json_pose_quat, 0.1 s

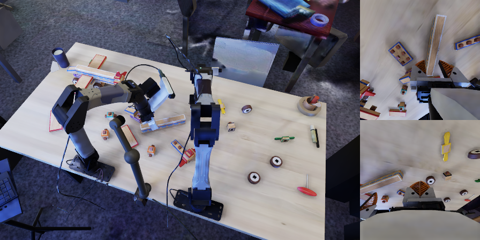R 380 -145 90, -2 -9 -100, 27 -96 8, 0. L 289 68 66, 14 -19 -97, -78 -62 1, 56. Camera -246 -248 1037, 51 17 -85, 32 -95 0
{"right": {"position": [0.380, -0.145, 0.090], "rotation": [0.045, 0.989, 0.138, -0.019], "gripper": 0.000}, "left": {"position": [0.289, 0.068, 0.066], "rotation": [0.056, 0.894, -0.432, 0.107], "gripper": 0.056}}

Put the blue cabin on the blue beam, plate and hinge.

{"right": {"position": [0.381, -0.145, 0.090]}, "left": {"position": [0.295, 0.050, 0.072], "rotation": [0.082, 0.870, -0.463, 0.150], "gripper": 0.058}}
